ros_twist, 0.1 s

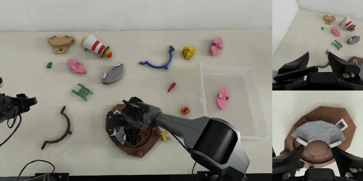R 213 0 35, 0 1 -100, 100 4 0, 85. L 246 367 235, 54 16 -83, 27 -96 -1, 58. Camera 9 -10 834, 42 -1 -91, -1 -100 0

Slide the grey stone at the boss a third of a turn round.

right_twist: {linear: {x: -0.003, y: 0.004, z: 0.002}, angular: {x: 0.00, y: 0.00, z: 0.00}}
right_gripper: {position: 0.052}
left_twist: {linear: {x: 0.001, y: 0.000, z: -0.003}, angular: {x: 0.00, y: 0.00, z: 0.00}}
left_gripper: {position: 0.058}
